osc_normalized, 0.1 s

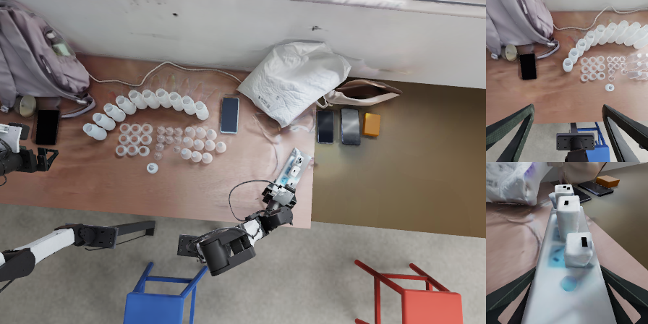R 264 -520 30, 79 -34 -51, -41 -91 -4, 82. L 277 269 317, 47 -2 -88, -2 -100 1, 98. Camera 170 -366 1115, 16 2 -99, 10 -100 0

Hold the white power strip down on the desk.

[-0.006, 0.057, 0.120, 0.004, 0.002, 0.079, -0.20, 0.000, 0.000, 0.000, 0.000, 0.000, 0.000, -1.00]
